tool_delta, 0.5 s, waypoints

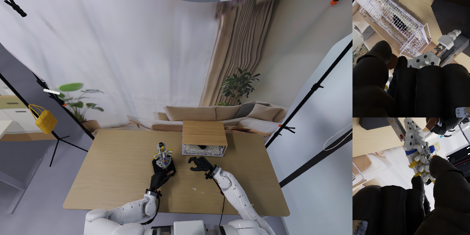R 114 1038 497, -96 19 -20, 24 22 -95, 26, tips 0 -127 207, 11 -157 199, -20 -127 106, -7 -125 94, 13 -116 90. L -45 1130 468, 92 9 37, -36 -9 93, 18, tips -12 139 205, 4 160 197, -19 130 105, -5 128 94, 12 123 87. Camera 1270, 1 74 67, 100 -1 0

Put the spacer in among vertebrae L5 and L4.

R515518488493486512503t500500500i500500500 L475478556506478503482t500500500i500501500
